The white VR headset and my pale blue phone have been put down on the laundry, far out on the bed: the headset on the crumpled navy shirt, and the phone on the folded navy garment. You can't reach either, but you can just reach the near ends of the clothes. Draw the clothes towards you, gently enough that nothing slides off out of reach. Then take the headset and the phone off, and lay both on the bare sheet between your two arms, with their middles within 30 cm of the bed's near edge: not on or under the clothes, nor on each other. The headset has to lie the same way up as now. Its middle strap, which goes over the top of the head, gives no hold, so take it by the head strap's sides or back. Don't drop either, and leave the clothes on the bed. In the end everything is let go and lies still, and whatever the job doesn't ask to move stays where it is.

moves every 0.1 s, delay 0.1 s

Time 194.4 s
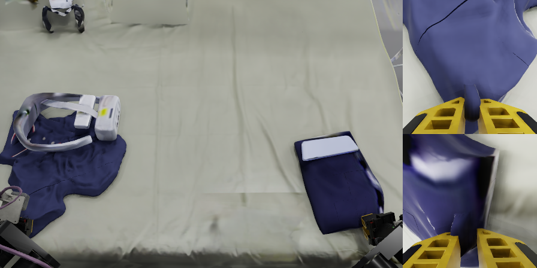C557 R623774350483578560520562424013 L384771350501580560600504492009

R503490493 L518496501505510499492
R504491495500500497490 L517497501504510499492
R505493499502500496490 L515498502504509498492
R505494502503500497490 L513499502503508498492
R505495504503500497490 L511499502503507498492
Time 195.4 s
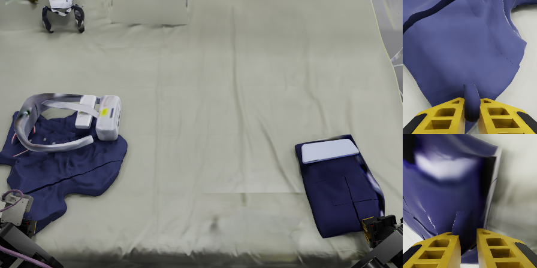C557 R622772347484580558521560423013 L387770350506578562599504486009

R503497504 L503501502
R503497504 L503501502
R503497503 L503501502
R502498503 L503501502
R502498503 L503501502
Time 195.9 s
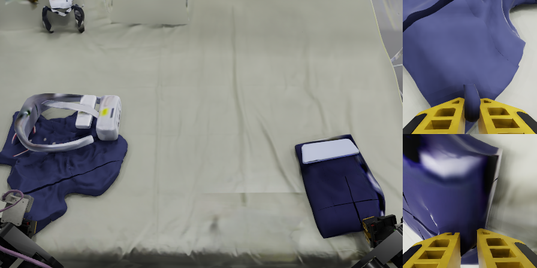C557 R622772347484579559521561423012 L387770350506578562599504485009

R502498502 L503501502
R502498502 L503501502
R502499502 L502501502
R502499502 L502501502
R502499501 L502501502
R501499501 L502501502
R501499501 L502501502
L502501502
L502501502
R501499501500500500522 L502501502500500499526
R501499501500500500522 L501501502500500500526
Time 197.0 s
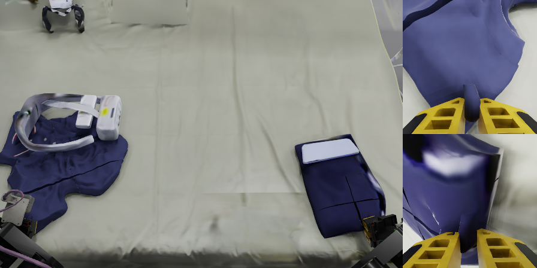C557 R623772347484579559521561424014 L388770350507578562599504484012

R500500500500500500518 L500500502500499499520
R496504496 L486497502501494502500
R493506494497500503500 L483496502501493503500
R493506494496500503500 L484496502500493503500
R493498495496500502500 L485483505499487501500
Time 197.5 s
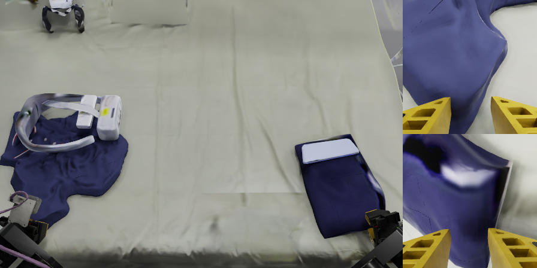C557 R625770349486578562523563426033 L392771349513578562598501479034

R494491496495500501500 L487470507497482498500
R496478499495501500505 L491460515494474496507
R500467503495501497505 L497457520492469493507
R498463512492502496509 L504468525489464489507
R494465518489502496507 L504478525487459486500
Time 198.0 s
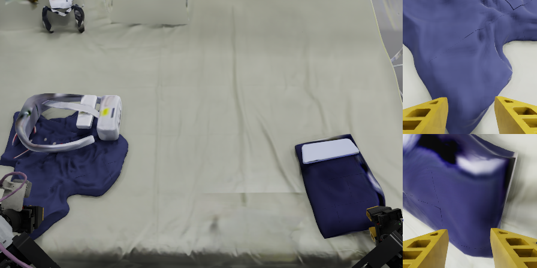C557 R624763349487579559522561424038 L390760356503579561600496500041

R489476526486504497511 L502484527487456486500
R488485530484506496508 L499485528487454487500
R489493533483508496511 L497487530487454488505
R491497535482510495508 L497487531488453489505
R494499537483510494511 L498488531488454490505
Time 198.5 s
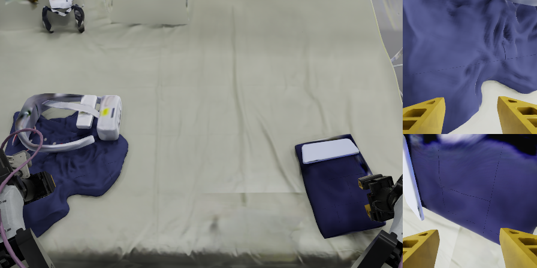C557 R618753363490586549526550417055 L395753369495588548588481543046

R495498537483510493508 L499488530488454491500
R495498538484510492512 L500490529488454491500
R495500537484510492508 L501491528488455491500
R494501536484509492511 L501494527488455491505
R493503535483509492508 L502495527487456491505
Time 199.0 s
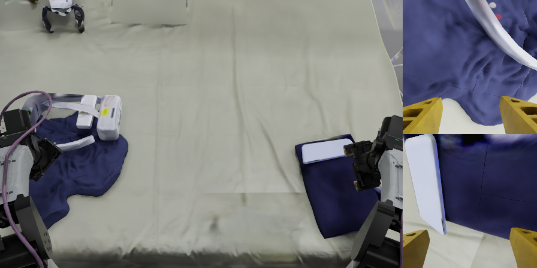C557 R613749382497593536524535410073 L399749385491594532555477581050

R493504534483509491512 L504497527487457491505
R492506532483508491508 L506498526486457491500
R493507527483507492509 L507500524486458491500
R494508522483507492506 L507501522485458491500
R496508514484506493507 L506502516485463492500
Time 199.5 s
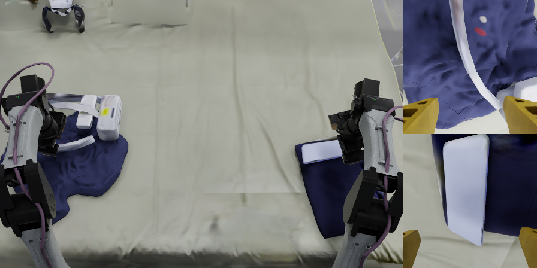C557 R608748401505597524520522405089 L403747403496598518508483598056

R497509507485505493500 L506502510486467493500
R499509496487504494500 L505502497487477496500
R501509489489503495500 L504502488489486498500
R502509486491502496500 L502502483491493500500
R503508491493501496500 L500502486493496501500
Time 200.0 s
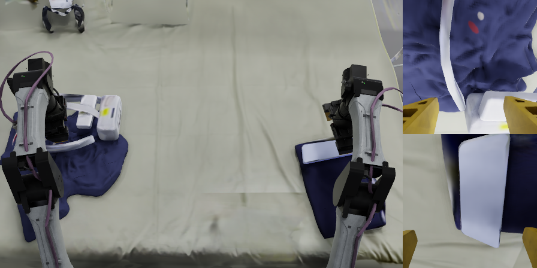C557 R606748407509598515516514402093 L405747410501600509476492597056

R503508495495500496500 L499502490495498502500
R504507496496500496500 L499501492496499503500
R503507498497500496500 L498501494497500503500
R501506499497500497500 L498501496498500503500
R500505499 L498501498
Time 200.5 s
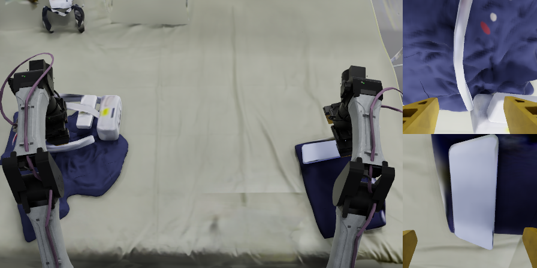C557 R607749405512599512516510402093 L406748408501600504474496596056

R500503500 L498500499
R500500500
R501497500
R500497501
R500497501
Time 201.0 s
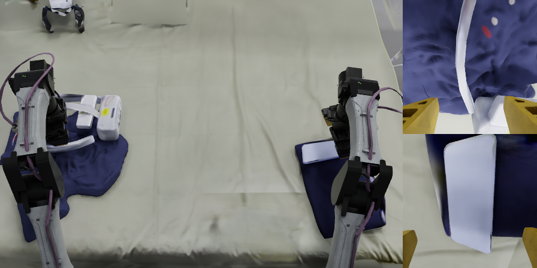C557 R607751405513599509516507402093 L405748407499600503474496596056

R500497501
R500498500
hold
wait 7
R500498500
R500497500
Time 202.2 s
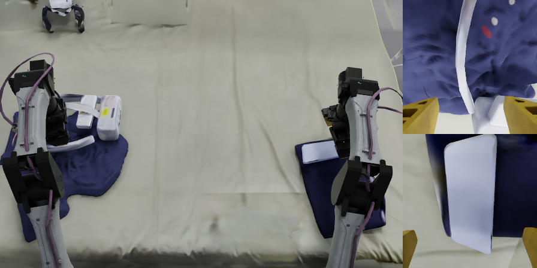C557 R607751405513599509516507402093 L405748407499600503474496596056

R500497500
R495510501498501499500 L501514498496500500500
R490522502495503497500 L501526497492501501500
R491522502495503497500 L501527496491501501500
R491529503493503496500 L500530496491501501500
R495536502491503496500 L499525495492500501500
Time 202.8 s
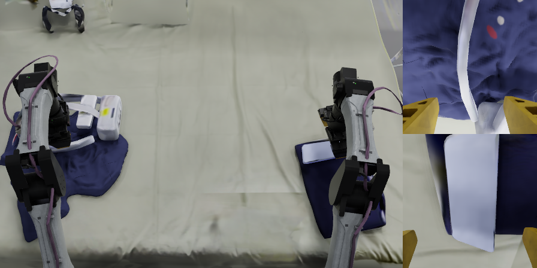C557 R604752405514599509515506401093 L406753407499600499474501597056

R498541501490504496500 L498520495494500501500
R498537500491503496500 L498519495494500501500
R499526500493502497500 L498517495495500501500
R501521500494501497500 L498517497496500501500
R502522500493501498500 L498516497497500501500
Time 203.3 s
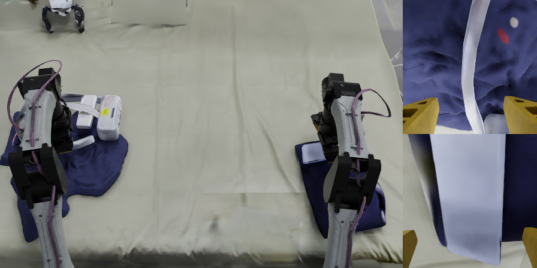C557 R602760406516599501512499401093 L406758406499600493475506597056

R503523498492501498500 L498515499
R503524496491501499500 L498516499497500501500
R502524493491500499500 L497514500
R502523493491500499500 L497515500
R503520493492500499500 L498512500
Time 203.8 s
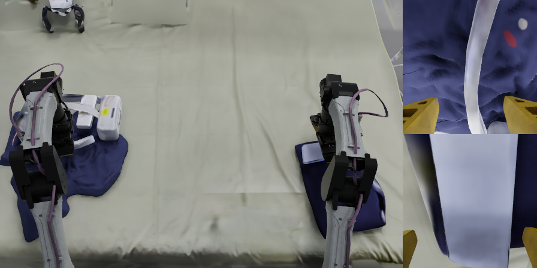C557 R602763406517599499511497401093 L406761406500600491475508596056

R503519494493500499500 L498510499
R502517494493500499500 L498508499
R502515495494500499500 L498508499
R502515495494500499500 L498508498
R502515495494500499500 L498508498
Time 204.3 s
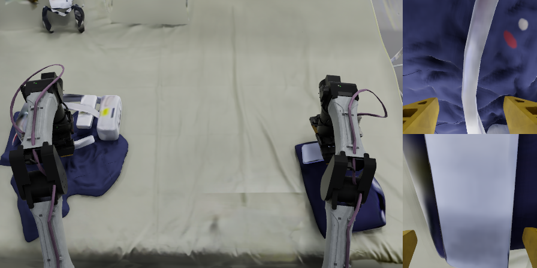C557 R602765406517599497511495401093 L406762406499600491475508596056

R502513495495500499500 L498507498
R501508496497500499500 L498504499
R501501498 L499502500
R501500498
R501500498
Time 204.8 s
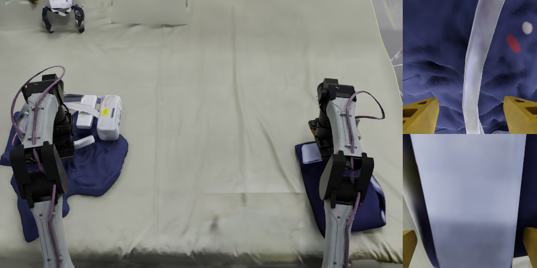C557 R603768405517598493511491401093 L405764405499599490475509596056

R501500498
R501500498
hold
hold
R499498499
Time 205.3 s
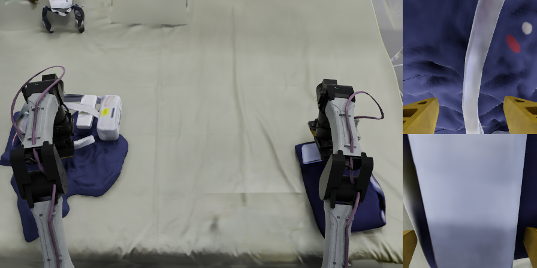C557 R603769405518598492511490401093 L405764405498599490475509596056

R499497500
R499497500
R499497500
R499497500
R499497500
R499497500
R499497500
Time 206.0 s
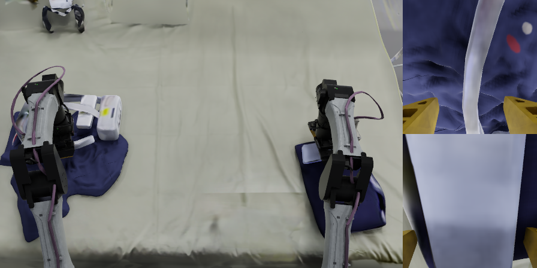C557 R603769405518598492511490401093 L405764405498599490475509596056

R499498500
R499498500
R499498501
hold
hold
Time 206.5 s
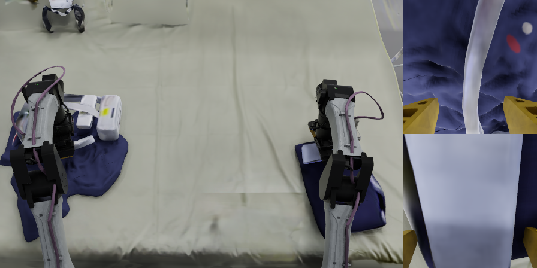C557 R603769404518598492511489401094 L405764405498599490475509596056

R500499502
R499499502
R500499503
R499499503
R499499503
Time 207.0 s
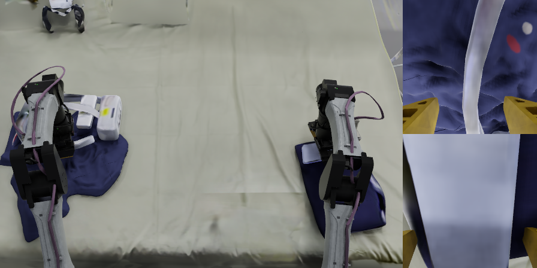C557 R603768404518598491511489401094 L405764405498599490475509596056

R500500502
hold
hold
hold
hold
R501501501500500500460 L500500500500500500460
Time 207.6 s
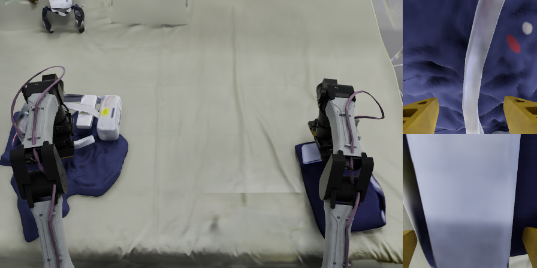C557 R602768404517598492511490401094 L405764405498599490475509596056

R501501501500500500460 L500500500500500500460
R501501501500500500460 L500500500500500500462
R501502500500500500460 L500500500500500500483
R501502500499500499460 L500500500499500500486
R501502500499500499460 L500500499499500500486
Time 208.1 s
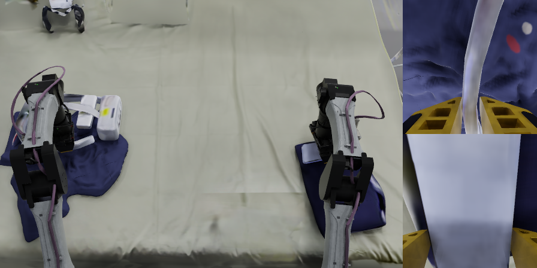C557 R602768405517598492511490401068 L405764405498599490475509596015

R501502500 L500499500500500500486
R501494497501500499490 L500489499502500500490
R500486495502500499490 L500479498503500500490
R500472494505500499490 L501465496506500501490
R500457494509500498490 L501452495508500501490
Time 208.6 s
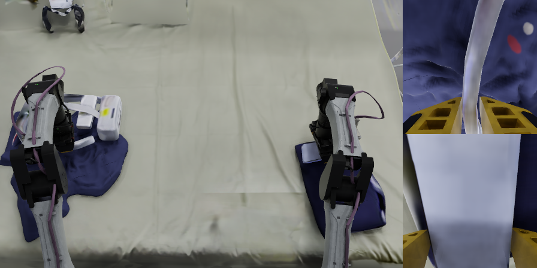C557 R602768405517598493511491401068 L405765405499599490474510596015

R500450495511500498490 L502443494510500502490
R500448498513500498490 L501436495512500502490
R500460502511500498490 L501440502514500502490
R501475502507500498490 L499445510517500502490
R501487501504500498490 L498451516518500503490
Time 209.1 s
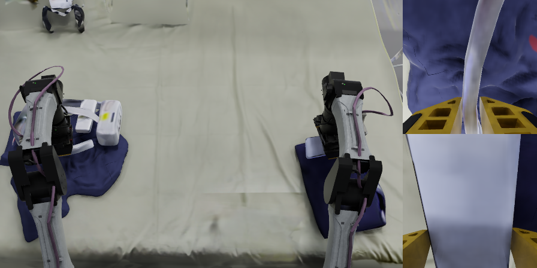C557 R602756403518598501511499401068 L406760399499598482475517595015

R501490501503500498490 L498453518519500503490
R501490501503500498490 L498454518519500503490
R501490501503500498490 L497454519519500503490
R501490501503500498490 L498455519519500503490
R502490501503500499490 L498461517516500502490
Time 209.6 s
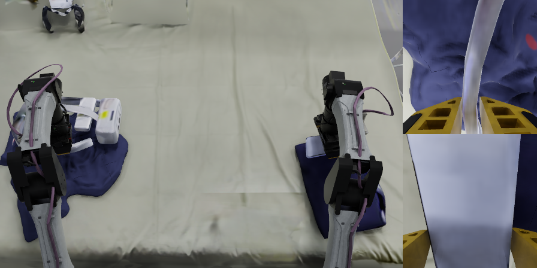C557 R602755403518598501511499401068 L406757399499599486475514596015

R502491501 L498470514513500502490
R501493501 L499482510509500501490
R500497500 L500494505504500500490
L500502502
L501506500
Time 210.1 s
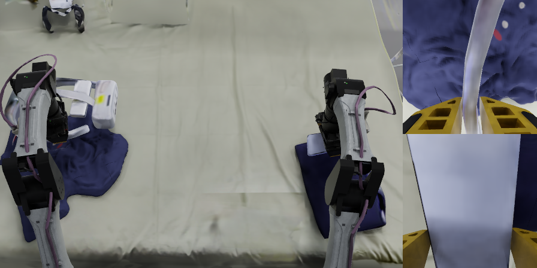C557 R603753403519598504511502401068 L406747403496600499474499597015

L500506500
L500506500
L500506500
R500492501502500499490 L511506496498507500490
R500483501504500499490 L521506492498514500490
R489479496506498500490 L532505487498521500490
R478477492506496501490 L539497484499526500490
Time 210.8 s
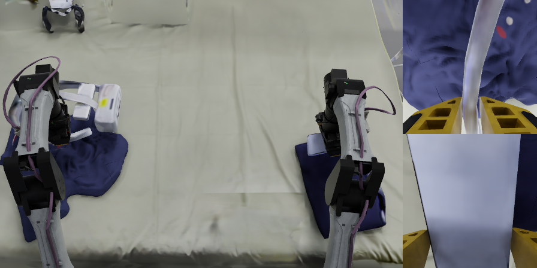C557 R603752403520598505511503401068 L408750402496600497480503598015

R466485487505494502490 L540488486502527500490
R457495489503493504490 L536484489504526500490
R465505494502494504490 L525487493504520499490
R465510495501495505490 L524492490502519499490
R463511494500495506490 L526496488500520499490
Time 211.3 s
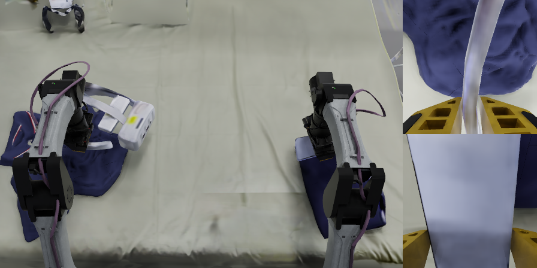C557 R590747397518598509520505402068 L422749397495600497511503599014

R469507495501496505490 L522498487499516499490
R464505493501495506490 L526496486499519499490
R460505491502494506490 L530494486500521499490
R466505492501495506490 L525493487500518499490
R462505491500495507490 L528493486500519499490
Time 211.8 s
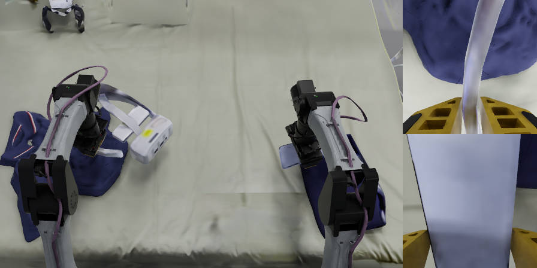C557 R579751393515598509527505404068 L431750394494600497533504594014

R460506491500495507490 L529495485499520499490
R466506491500496506490 L523496485499516499490
R462507489499495506490 L526497483498518499490
R460507489500495507490 L528497482498520499490
R467506491500496506490 L523496484498517499490
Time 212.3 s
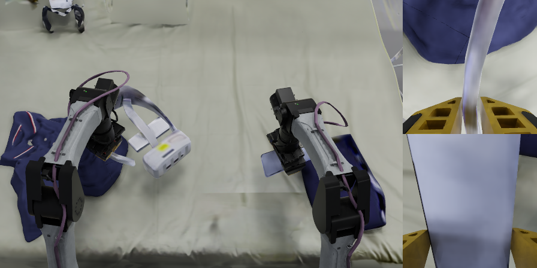C557 R566753389510599510535506406068 L441749391493600499553505585014

R463510489499495507490 L527496483498519499490
R462512489499495507490 L529497481497521498490
R469511491499496506490 L522497483497517498490
R471519492499497506490 L526498480497519499490
R474527494499497506490 L530498478496521499490
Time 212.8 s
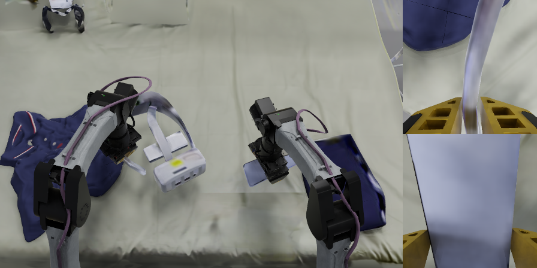C557 R553757384506599509542506410068 L452749388492600500572505569014

R480537496499498505490 L534505476496524499490
R485541499500499504490 L538511475495526498490
R487540503501500504490 L528525477495521498490
R490537505501501504490 L517533482495514498490
R491534505500501504490 L509536487496508498490
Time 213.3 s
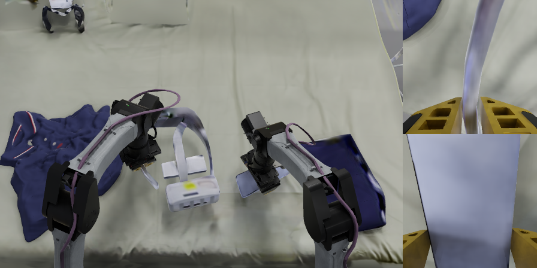C557 R550768381504599510544507410068 L464753382491600501588507546014

R492527504499500503490 L503523493497503498490
R493526502497500503490 L504519496498502497490
R493525500496500502490 L504519496498501497490
R494526498495500502490 L502523493496501498490
R495526496495500501490 L501523489494501499490
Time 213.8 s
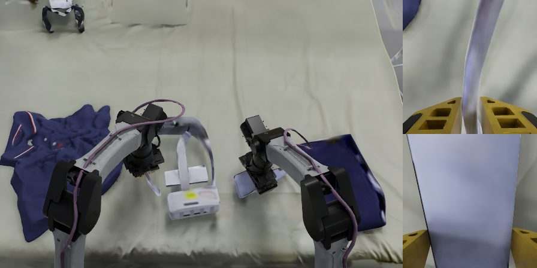C557 R549773384502599513543511411068 L465762383492600503590506543014

R495525496495500501490 L501520489494501499490
R495524496495500502490 L502520490494501499490
R495523496495500502490 L501521489494500499490
R495524496495500501490 L500522488493500499490
R496525495495500501490 L500523487493500499490
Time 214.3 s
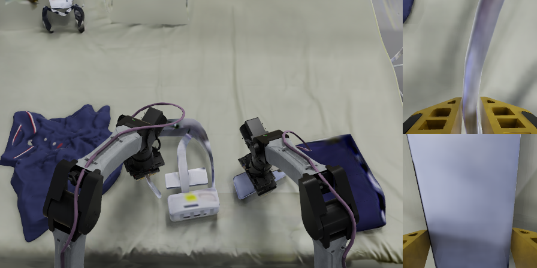C557 R549775384502599514543511411068 L466765383493600505590504542014

R496524495495500501490 L500521487492500500490
R496522495495500501490 L500518488492500499490
R496519495495500501490 L500516488492500499490
R496518495495500501490 L500516488492500500490
R496518495495500501490 L500516487492501500490
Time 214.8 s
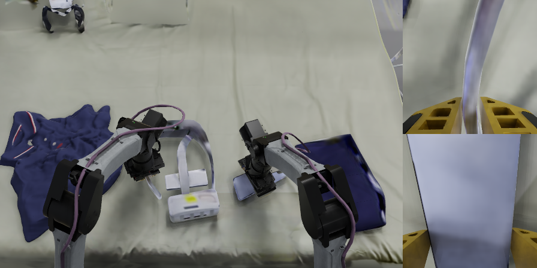C557 R549777384502599514543512411068 L466767383493600506590504543014

R496518494494500501490 L500516486492500500490
R496516495495500501490 L500514487492500500490
R497509496497499501490 L501510489494500499490
R497501499 L501504492496500499490
R498498500 L499503493497500500490
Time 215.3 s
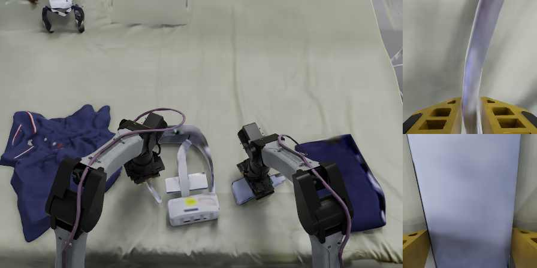C557 R548782382502600509543507410068 L466770381493600501590506542015

R499498500 L499502495
R498498500 L499501497
R498499500 L499501497
L498501497
L498501497
L499501497
L499501497
L499501498
L499501498
hold
hold
hold
L499501498
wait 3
R501499500500500500514 L499501499499500500540
R501499500500500500514 L499501499499500500540
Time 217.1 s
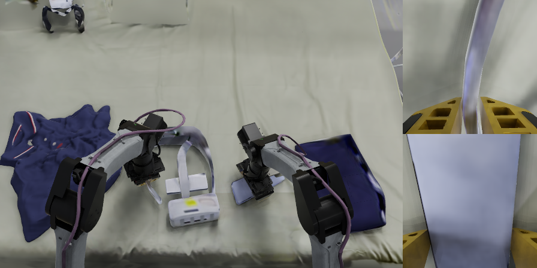C557 R548782382501600509543508410068 L466771381494600500590505542019

R501499500500500500513 L498501499499500501537
R502499500 L495501502501500504509
R503499499 L494501503502500504500
R503499499 L494501504502500504500
R502499499 L494501504502500503500
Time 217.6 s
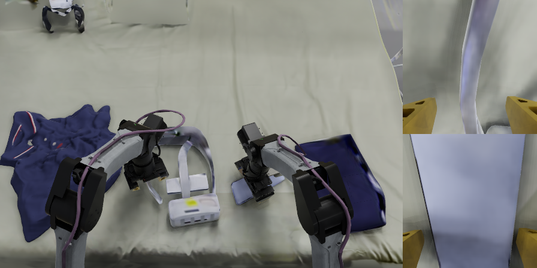C557 R547782383500600509543508410081 L467771379497600498591504542060

R502499499 L496500503502500503500
R503484499 L498489502
R502469499 L500477502
R502447499501500500500 L498458498502500499500
R502431500503501501500 L497443495504500497500
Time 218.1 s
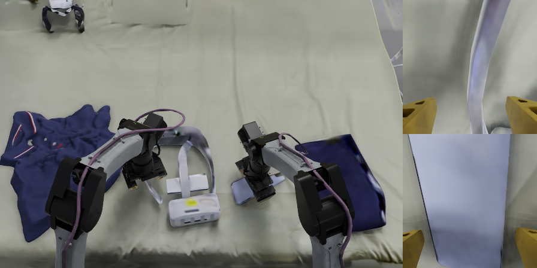C557 R547778382500600508544507410081 L466768380493600498590507542060

R507427488507501502500 L493436483508500495500
R512431474509501503500 L490432474512501494500
R514446467509500503500 L489443472513501493500
R514461468508501503500 L489458472511501494500
R509484481504501501500 L494480482506501497500
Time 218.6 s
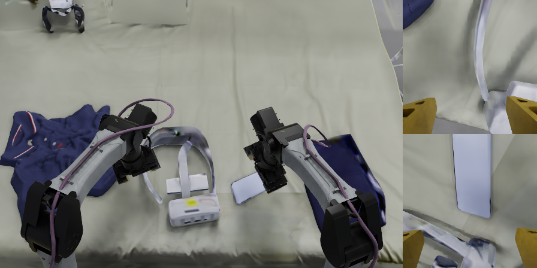C557 R549748376495597523543523413081 L463746374499599511590496542060

R504500492 L498493492502501498500
R501508500 L501498498
R501509503
R501509503
R501509503
R500509503
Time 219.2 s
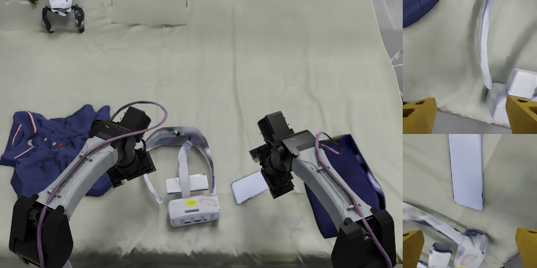C557 R551744372494597525542526413081 L461743370500599514590494542060

R500507503
R500504503
R500501502 L501498500
L501498500
L501498500
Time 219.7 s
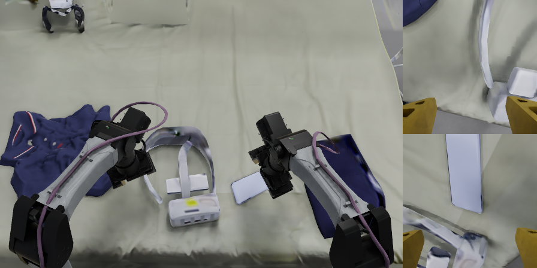C557 R551746372495597524543524413081 L461744370500599513591494542060

L501498501
L501498502
L500499502
hold
hold
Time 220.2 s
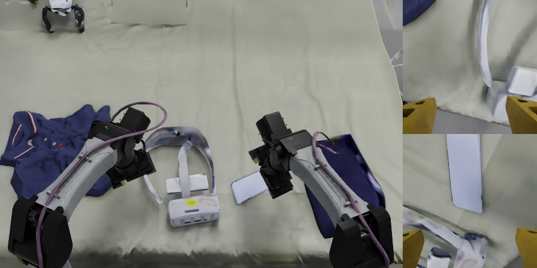C557 R551746372495597524542524413081 L461743370501599514591493541060

hold
hold
hold
hold
hold
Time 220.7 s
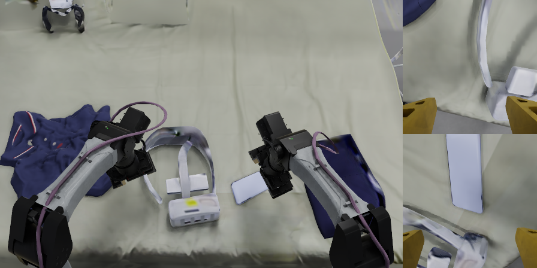C557 R551746372495597524542524413081 L462743370501599514591493541060

hold
hold
hold
hold
hold
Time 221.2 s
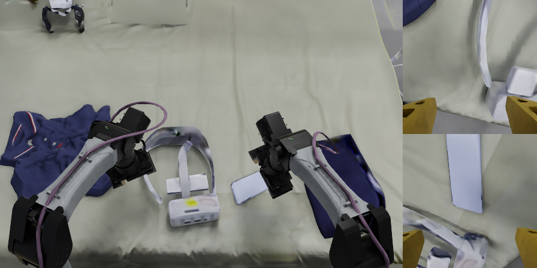C557 R551746372495597524542524413081 L462743370501599514591493541060

done
